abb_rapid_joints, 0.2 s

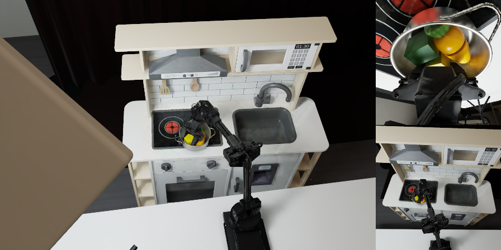R joints 19 15 -3 23 88 65, 296 165 103, -28 34 -90, -76 -65 -1, 38. Camera -505 271 1289, 59 -7 -80, -12 -99 0
MoveAbsJ [18.5,14.8,-2.7,23.3,87.7,64.5], vmax, fine, tool0;
g_MoveTo 38.4;

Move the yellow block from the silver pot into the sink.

MoveAbsJ [19.3,6.8,-5.7,20.6,87.6,66.2], vmax, fine, tool0;
g_MoveTo 0.0;
